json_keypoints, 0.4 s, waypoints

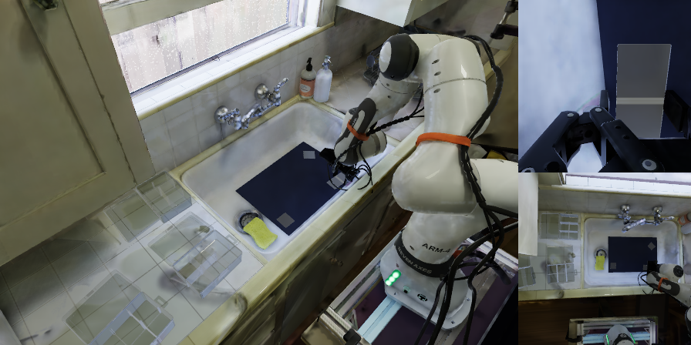R 419 -312 -151, 0 -1 -100, 100 -6 1, 56. Camera -49 565 868, 51 -46 -73, -67 -74 0
{"arm": {"points": [418.2, -311.3, -31.4, 380.8, -310.2, -151.6, 456.8, -314.5, -151.2]}}

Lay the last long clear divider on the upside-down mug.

{"arm": {"points": [423.4, -314.4, -43.8, 387.3, -314.1, -164.4, 463.7, -318.3, -163.1]}}
